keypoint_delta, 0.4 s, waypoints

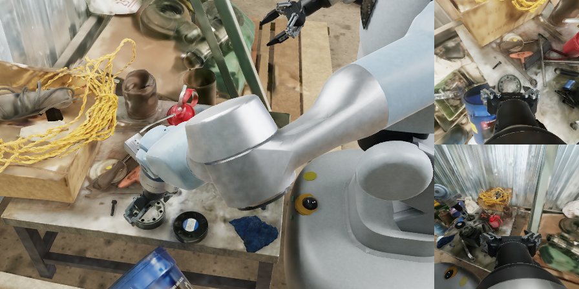R 126 647 1074, -81 58 -10, -12 0 99, 104. L -162 879 648, -22 95 22, 69 0 72, 98. Camera 891, 0 70 71, 100 0 0

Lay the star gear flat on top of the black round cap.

L522438515496499498505501502
